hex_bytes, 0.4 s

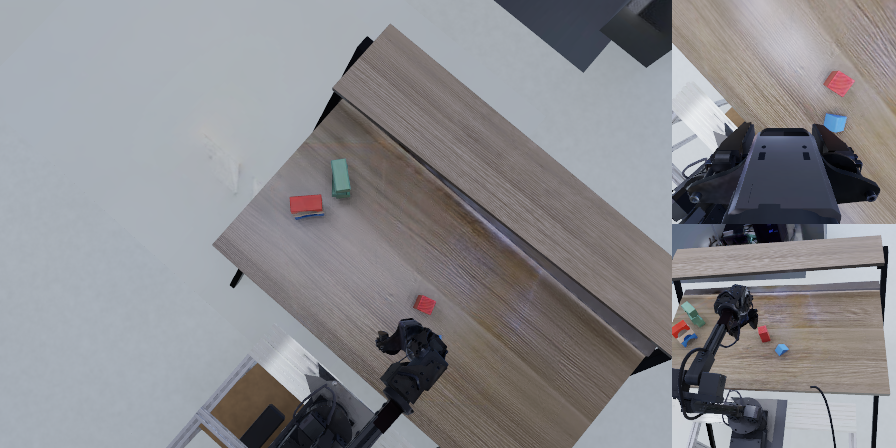R 107 1012 -82, -16 98 12, 98 15 12, 56. Camera 1184, 0 99 11, 100 0 0

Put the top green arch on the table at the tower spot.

9CE7DA8D67D37D57FD000
